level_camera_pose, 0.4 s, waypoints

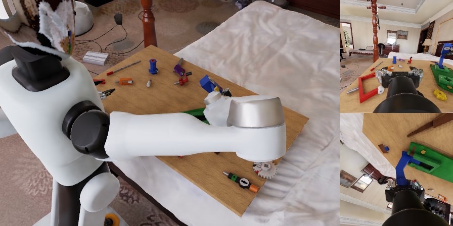R 205 745 879, 16 48 86, -84 52 -14, 47. L -280 805 1012, 71 13 69, 70 -9 -70, 101. Camera 1003, 0 70 72, 100 0 0
R551686470516548586416552486047 L430701503571513569570491430101

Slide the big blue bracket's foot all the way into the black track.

R555688469510551586415549481002
